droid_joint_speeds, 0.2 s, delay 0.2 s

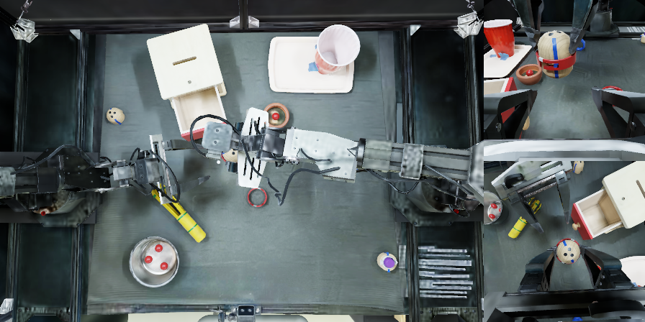R joints -11 10 9 3 39 -2, 79 29 152, 6 53 -85, 99 -15 -2, 46. L joints 5 -3 68 -6 -53 6, 55 94 121, 16 -96 -24, -99 -16 -5, 62. Camera 3 -6 849, 8 1 -100, 0 -100 -1

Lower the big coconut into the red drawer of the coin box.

[0.01, 0.10, -0.27, -0.31, 0.21, 0.59, 0.96, -0.04, -0.80, 0.14, -0.40, 1.02, 0.41, 0.00]
